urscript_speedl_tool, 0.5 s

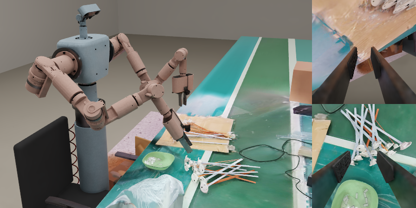R 152 746 1464, 54 84 -4, -7 0 -100, 53. L 169 761 2095, 2 100 -1, -82 1 -57, 27. Camera 863, 0 34 94, 100 0 0

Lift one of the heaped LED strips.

speedl(in_tool([0.006, -0.006, 0.044, 0.01, 0.00, 0.03]), a=5) # right
rq_move(92) # right
speedl(in_tool([0.000, 0.000, 0.000, 0.00, 0.00, 0.00]), a=5) # left
rq_move(176) # left
